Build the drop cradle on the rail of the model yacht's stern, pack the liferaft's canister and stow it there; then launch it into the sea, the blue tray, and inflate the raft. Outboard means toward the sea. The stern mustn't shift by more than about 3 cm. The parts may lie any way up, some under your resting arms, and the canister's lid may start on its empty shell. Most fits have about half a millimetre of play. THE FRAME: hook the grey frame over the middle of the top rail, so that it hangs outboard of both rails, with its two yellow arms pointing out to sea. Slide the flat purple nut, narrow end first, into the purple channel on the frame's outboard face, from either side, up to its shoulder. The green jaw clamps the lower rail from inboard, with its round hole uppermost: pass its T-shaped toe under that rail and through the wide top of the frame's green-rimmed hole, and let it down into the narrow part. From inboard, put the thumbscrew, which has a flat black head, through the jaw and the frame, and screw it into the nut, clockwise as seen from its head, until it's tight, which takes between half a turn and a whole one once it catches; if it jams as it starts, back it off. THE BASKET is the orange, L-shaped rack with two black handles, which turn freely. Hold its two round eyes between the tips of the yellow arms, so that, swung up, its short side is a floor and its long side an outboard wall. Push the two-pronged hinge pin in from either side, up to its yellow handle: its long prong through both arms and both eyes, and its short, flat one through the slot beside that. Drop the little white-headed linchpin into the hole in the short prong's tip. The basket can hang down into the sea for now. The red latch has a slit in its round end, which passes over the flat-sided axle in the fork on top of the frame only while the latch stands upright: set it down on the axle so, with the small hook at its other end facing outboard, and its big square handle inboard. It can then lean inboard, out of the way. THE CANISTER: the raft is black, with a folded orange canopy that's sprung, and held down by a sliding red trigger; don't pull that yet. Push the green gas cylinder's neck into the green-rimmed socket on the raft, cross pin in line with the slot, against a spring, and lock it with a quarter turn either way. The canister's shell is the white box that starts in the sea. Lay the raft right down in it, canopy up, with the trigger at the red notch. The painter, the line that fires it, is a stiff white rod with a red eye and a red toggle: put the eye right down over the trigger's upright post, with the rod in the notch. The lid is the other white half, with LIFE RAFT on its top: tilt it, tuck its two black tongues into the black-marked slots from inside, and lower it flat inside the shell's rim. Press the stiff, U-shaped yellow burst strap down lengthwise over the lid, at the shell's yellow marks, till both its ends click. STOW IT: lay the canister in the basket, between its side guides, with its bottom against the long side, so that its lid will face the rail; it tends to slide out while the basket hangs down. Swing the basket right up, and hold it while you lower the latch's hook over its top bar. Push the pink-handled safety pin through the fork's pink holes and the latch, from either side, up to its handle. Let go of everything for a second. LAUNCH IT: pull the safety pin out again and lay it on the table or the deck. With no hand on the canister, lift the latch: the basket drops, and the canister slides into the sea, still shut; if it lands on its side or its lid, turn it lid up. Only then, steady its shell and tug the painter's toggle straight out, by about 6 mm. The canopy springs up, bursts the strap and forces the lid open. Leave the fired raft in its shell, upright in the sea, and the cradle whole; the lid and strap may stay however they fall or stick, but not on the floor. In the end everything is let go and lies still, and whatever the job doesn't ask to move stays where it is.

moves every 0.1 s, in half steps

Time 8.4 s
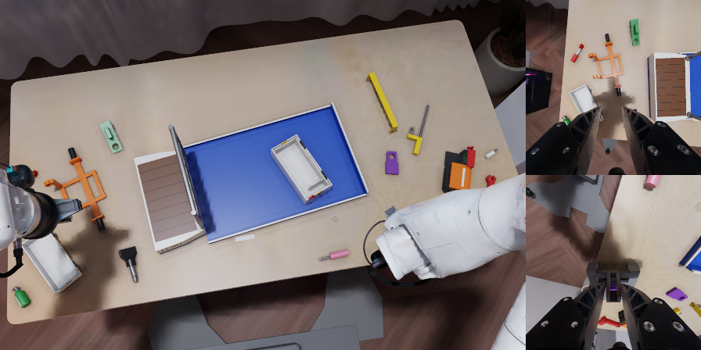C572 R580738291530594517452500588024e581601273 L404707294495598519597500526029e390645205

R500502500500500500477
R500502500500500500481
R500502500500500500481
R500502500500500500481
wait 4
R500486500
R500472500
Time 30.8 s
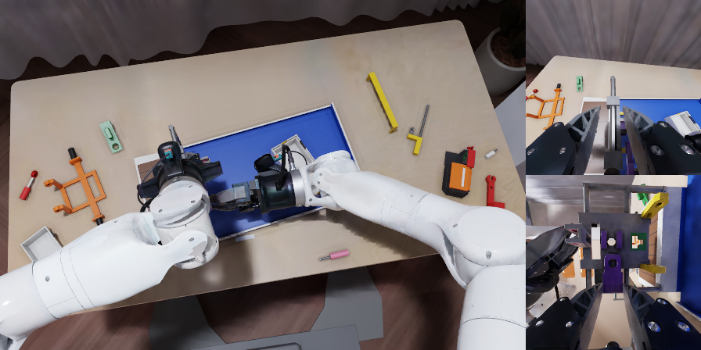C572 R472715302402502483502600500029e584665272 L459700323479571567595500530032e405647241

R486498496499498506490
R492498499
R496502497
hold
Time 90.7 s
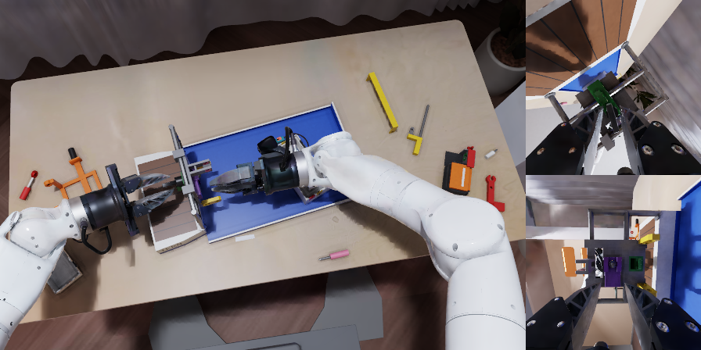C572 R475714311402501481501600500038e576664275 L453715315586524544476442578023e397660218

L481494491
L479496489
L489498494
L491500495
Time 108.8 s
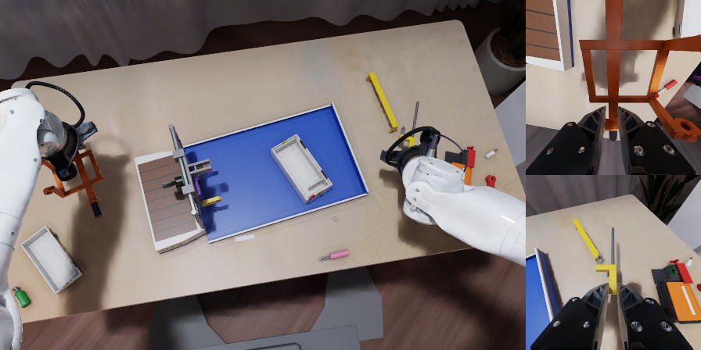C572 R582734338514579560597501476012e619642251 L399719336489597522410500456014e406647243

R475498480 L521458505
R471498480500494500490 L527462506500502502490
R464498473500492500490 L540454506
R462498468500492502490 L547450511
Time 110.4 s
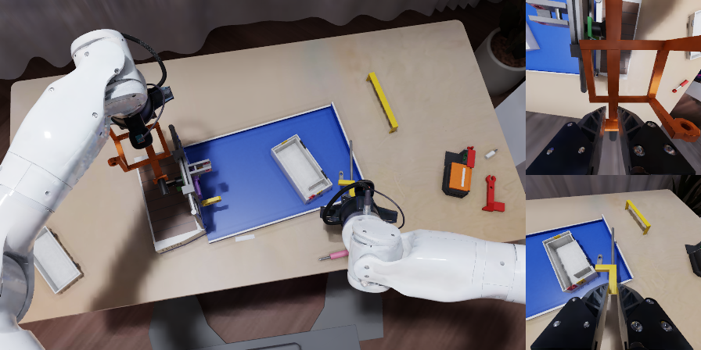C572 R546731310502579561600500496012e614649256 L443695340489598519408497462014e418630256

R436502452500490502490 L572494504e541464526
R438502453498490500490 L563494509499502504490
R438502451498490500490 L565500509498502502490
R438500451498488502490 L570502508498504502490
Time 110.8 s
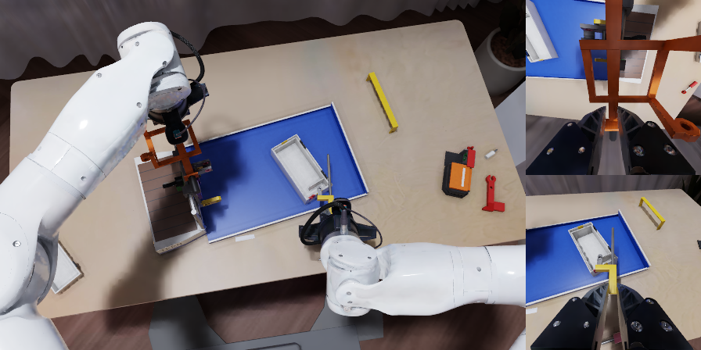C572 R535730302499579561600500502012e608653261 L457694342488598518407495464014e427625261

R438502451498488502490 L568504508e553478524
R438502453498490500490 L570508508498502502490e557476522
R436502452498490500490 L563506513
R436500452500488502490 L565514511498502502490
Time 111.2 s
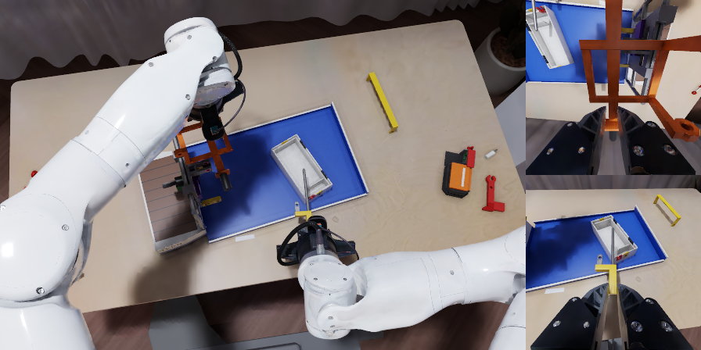C572 R523730293495580560600500508012e600658266 L472695344487598517406494466014e438623266

R438502451498488502490 L566520507
R438502451498490500490 L564530507498502500490
R436500452498490500490 L562534507498502500490e565506513
R437500459500488500490 L553546508498502502490e565510511
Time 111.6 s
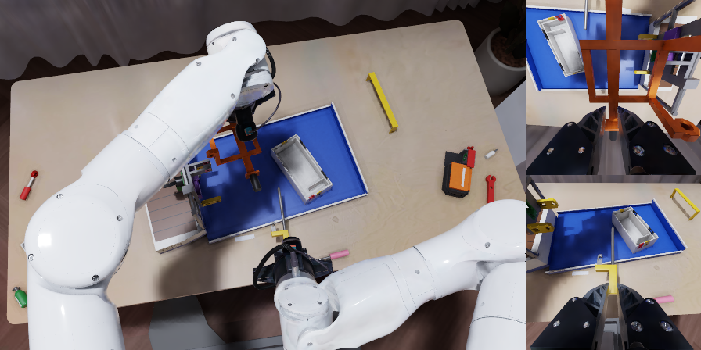C572 R511730283491581558599501514012e586657274 L486701345488598516405493468014e450626269

R440496467502486498490 L541548510499502504490
R441496463502488498490e384440546 L528562504498502502490
R437496463502488498490e384448532 L516572500
R434496468502486498490 L504576499
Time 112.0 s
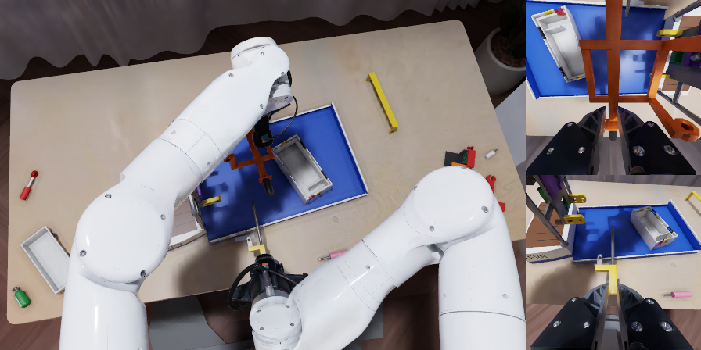C572 R499729276487581558598500521012e565647283 L491712346487598515405492470014e459632270

R434498470500488500490 L498578498
R433498488500488500490 L495578493498502502490
R432498508500486500490e447476500 L493576491
R460500510500492502490e459466502 L495546493
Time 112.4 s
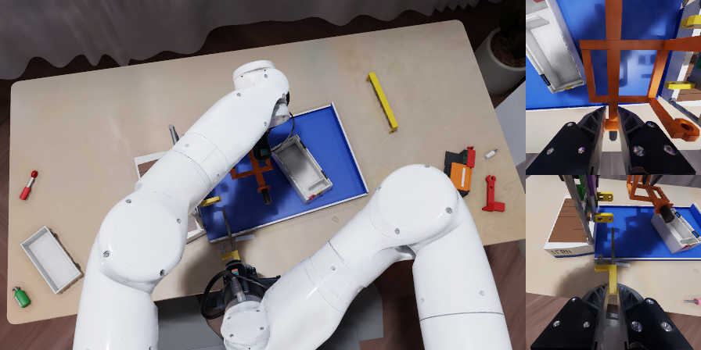C572 R488730274483582555596500529012e554645283 L491725345487598515405492471014e461639270

R486496510 L488538486
R500500502 L486538484
Re476472501 L485544478
Re468462499 L494526485
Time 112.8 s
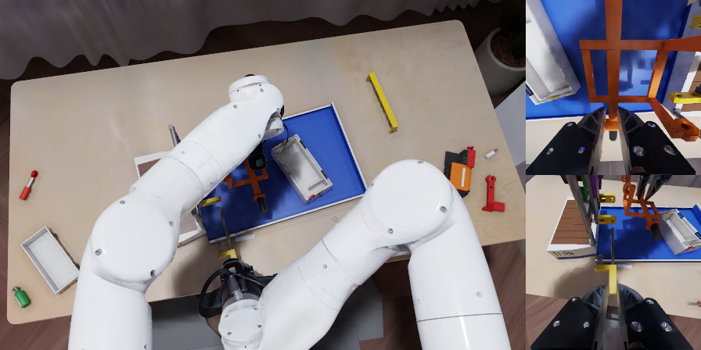C572 R486729274482581556595501530012e550640283 L488733342487598515405491471014e458641270

R497498504 L490516484
L488512484
Re474470496 L488512484
Re468460495 L492508487
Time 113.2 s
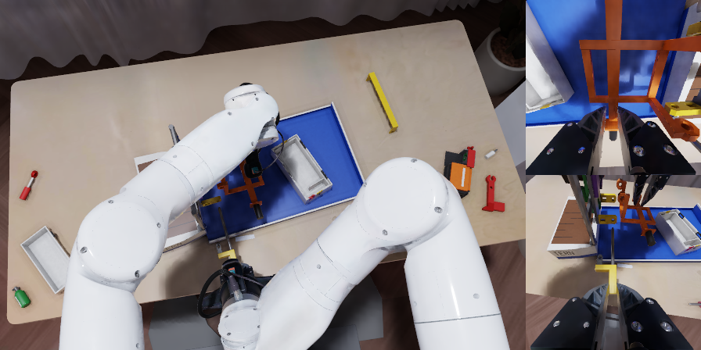C572 R486729274482581556595501530012e547636283 L486735339487598514405491471014e454641269

R499498504 L492508489
L491506491
L491506491
Re477472495 L491506491
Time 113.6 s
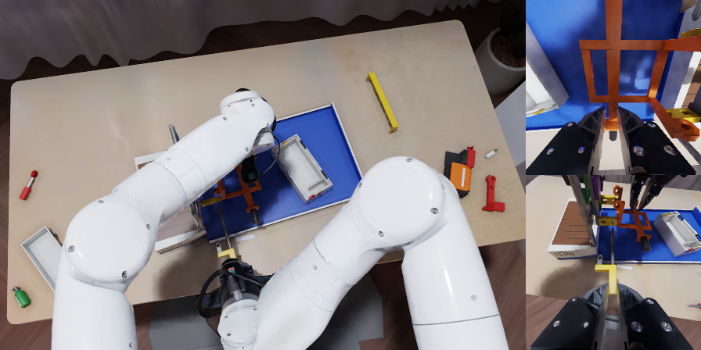C572 R486729275482581556595500530012e546634283 L484736337487598514405491471014e451640269

Re479474495 L495504493
R499498504
hold
hold
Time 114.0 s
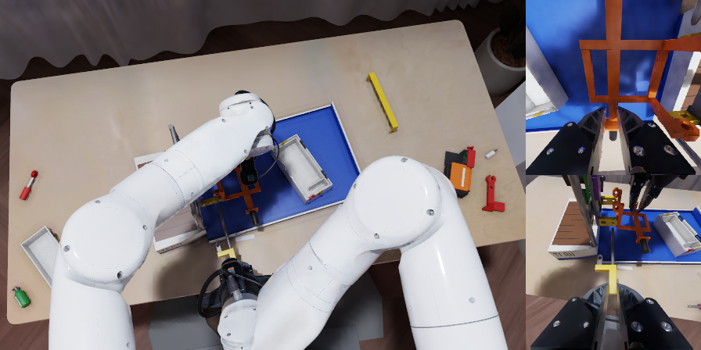C572 R486729275482581556595500530012e544631283 L484736336487598514405492471014e450640269

hold
hold
hold
hold
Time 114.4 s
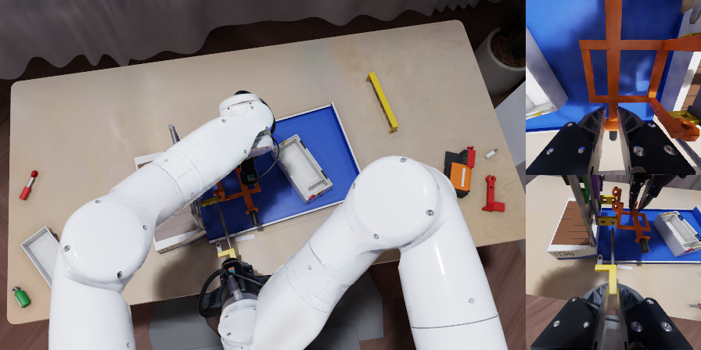C572 R486729275482581556595500530012e543631283 L484736336487598514405492471014e450640269

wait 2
R500498502 L494504501
R499498504502500500490 L490508501
R499498504 L492510499
L494512497
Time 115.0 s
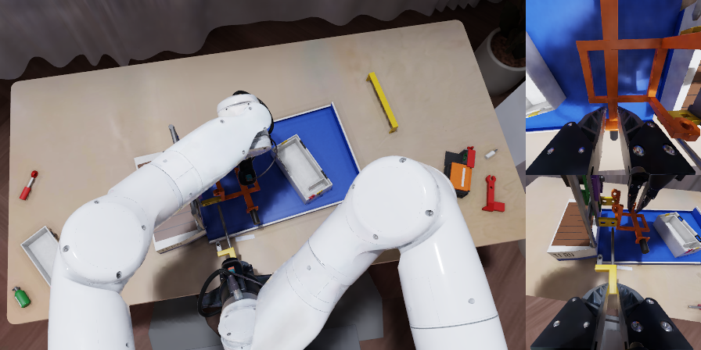C572 R486729275482581556595500530012e543630282 L483737337487598515405492471014e449640269

Re486486496 L496512497
Re486484496 L498510498
L498508498
L500508500
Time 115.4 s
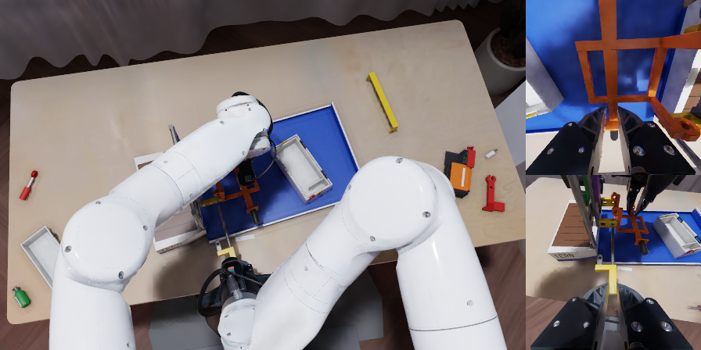C572 R486729275482580557595500530012e542628282 L483738337487598515405492471014e450641269

L500508500
L500506500
L500506500
L500506500
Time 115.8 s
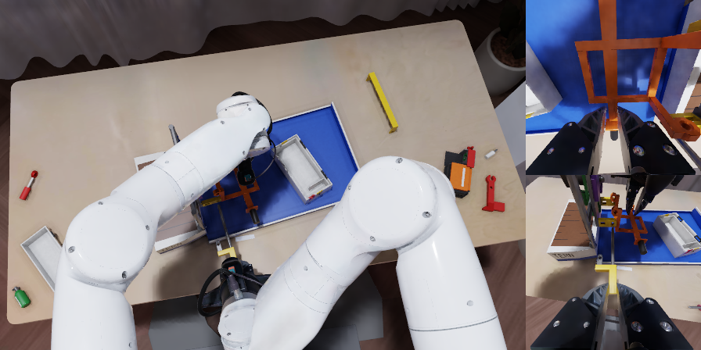C572 R486729275482580557595500530012e542628282 L482739337487598515405491471014e450642269

L500506498
Re490490497 L500506498
Re490490497 L500506498
L500508498502502500490
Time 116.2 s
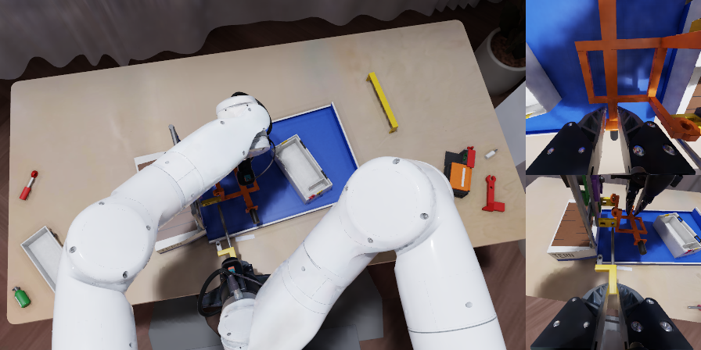C572 R486729275482580557595500530012e541627282 L482739337487598515405491471014e450642269

L500508500506502501490
L500506500508500503490
L502506500508500503490
L506504501508500501490
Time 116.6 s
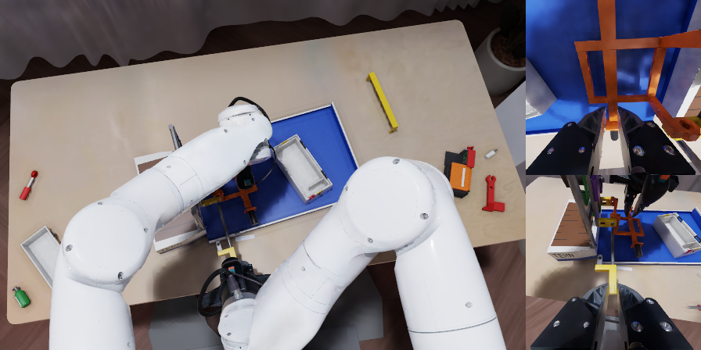C572 R486729275482580557595500530012e541627282 L481741338484597520405490471014e449642269

L506506499
L507510497502500498490
L507508497
L507506497
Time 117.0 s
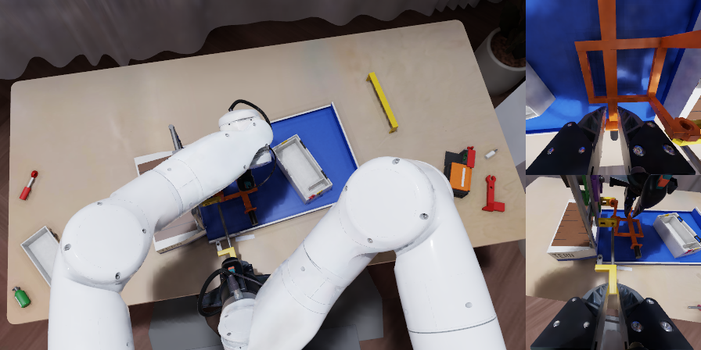C572 R486729275482580557595500530012e540627282 L481742338484596523405491470014e448642269

L507504497
L507504497
L507504497
L507504497
L507502497
L507502497
L506500499
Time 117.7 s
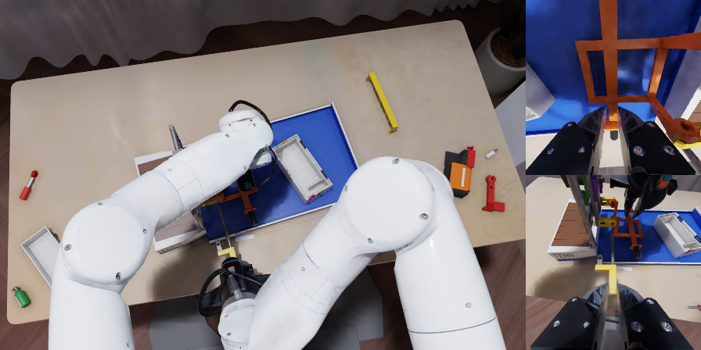C572 R486729275482580557595500530012e540627282 L482742338484596523405491470014e449642269

L504500499
hold
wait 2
L500500500502504500490
L502500500506506499490
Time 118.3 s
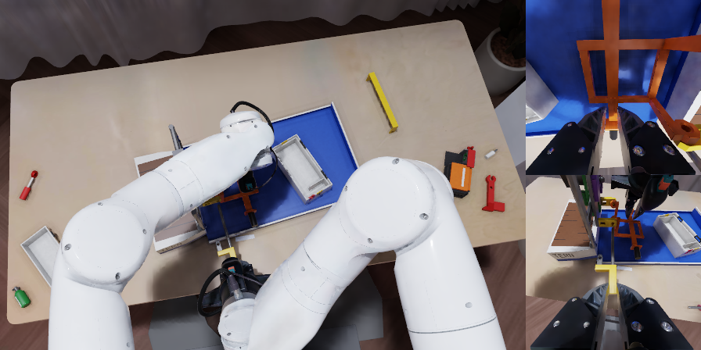C572 R486729275482580557595500530012e540627282 L483742338485596524404492471014e448642269

L498498500504504499490
hold
hold
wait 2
L498498502502500502490
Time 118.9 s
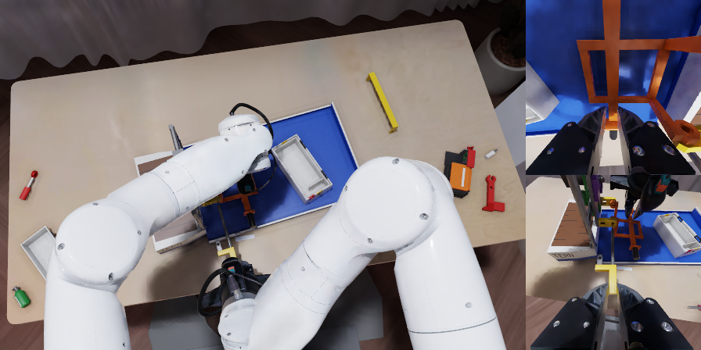C572 R486729275482580557595500530012e540627282 L482742337486596525404493472014e447642268

L498498502504498503490
hold
hold
hold
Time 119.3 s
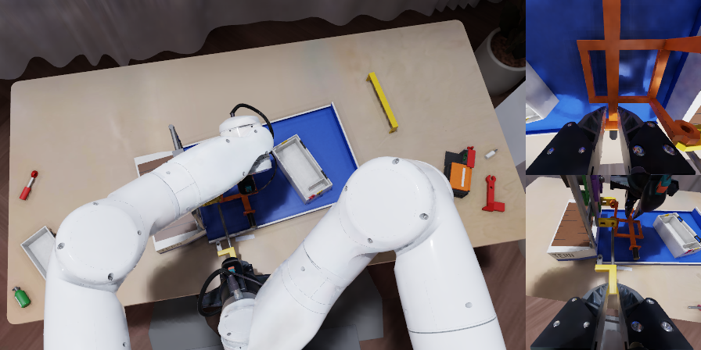C572 R486729275482580557595500530012e540627282 L482742338485595526404493472014e447642268

hold
hold
R500500502
R499500506
R499500510
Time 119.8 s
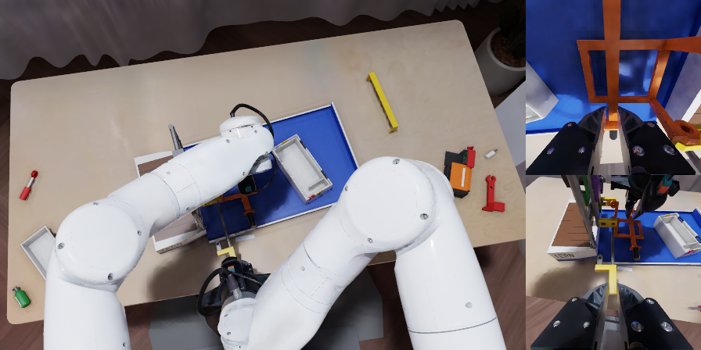C572 R486729276482580557595500530012e541627282 L482742338485595526404493472014e447642268

R499500510
R499500510
R499500508
R499498508
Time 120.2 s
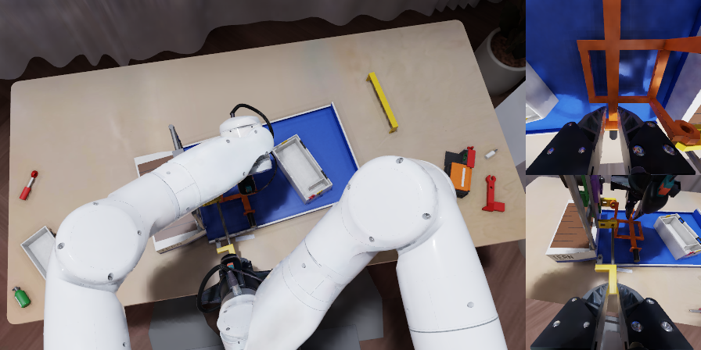C572 R486729277482581556595500531012e541627282 L482742338485595526404493472014e447642268

R497498508
R497498510
R496498512
R496498514
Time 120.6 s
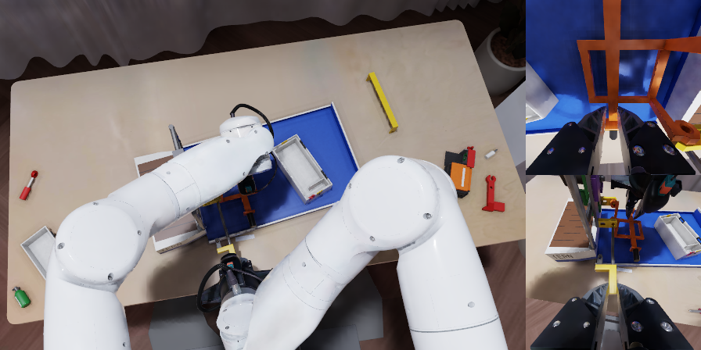C572 R486729277482581556595499531012e541627282 L482742338485595526404493472014e447642268

R496496516
R493496517
R493496523
R490496527
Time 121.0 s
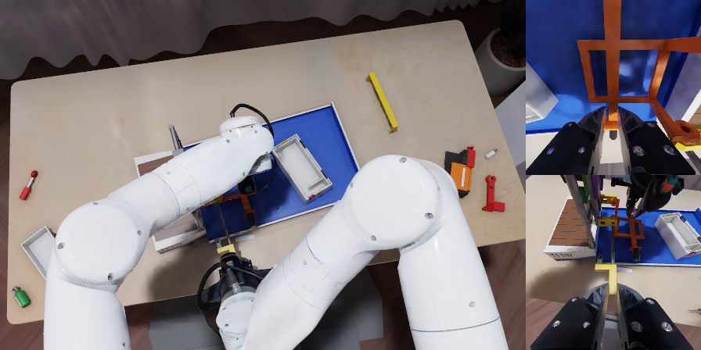C572 R486730277483582555595499532012e542627282 L482742338485595526404493472014e447642268

R490494527
R490492527
R490492527
R490492525503504505490
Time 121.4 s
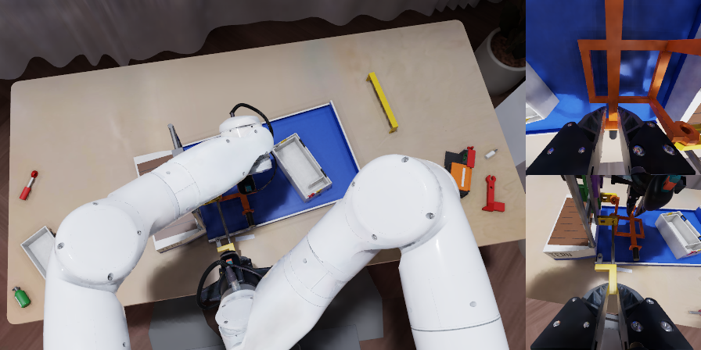C572 R486730278483582554595499532012e542627282 L482742338485595527404493471014e447641268

R490490525503504505490
R490490525503504505490
R490490525506504503490
R490492525506504503490
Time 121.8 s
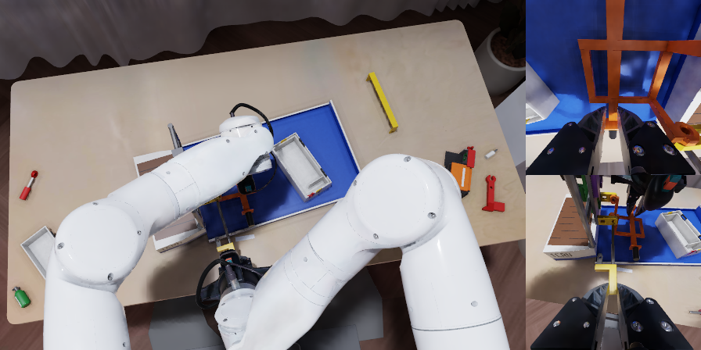C572 R486730278483583554595499531012e543627282 L482742338485595527404493471014e447641268

R491492523505504505490
R491490523505502505490
R491490523505502505490
R493490523505502505490
R493490523505502505490
R491490523506502503490
R491490523506502503490
R491490523506502503490
R491490523505502505490
R491490523505504505490
R493490517503502505490
R496490512
